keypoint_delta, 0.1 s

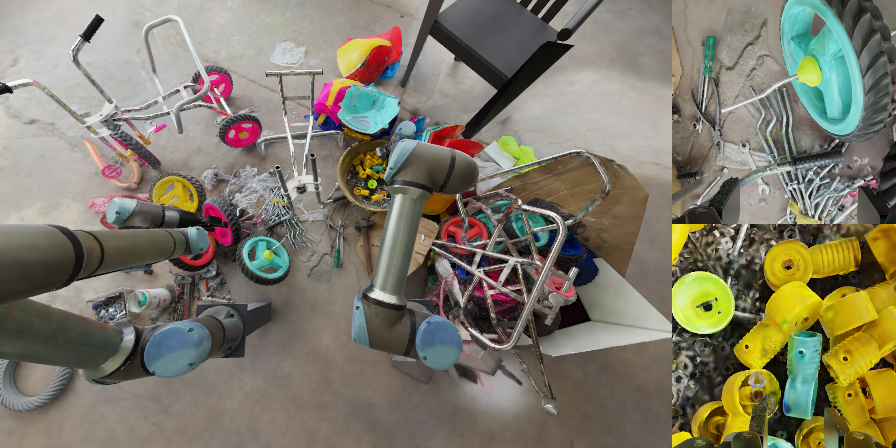R 273 1162 609, -8 100 4, -24 -6 97, 35. L -436 888 199, 43 90 6, -89 43 -13, 70. Camera 1290, 1 97 23, 100 -1 0

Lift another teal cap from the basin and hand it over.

R501500502501500496500500505 L500500500504498501496502500
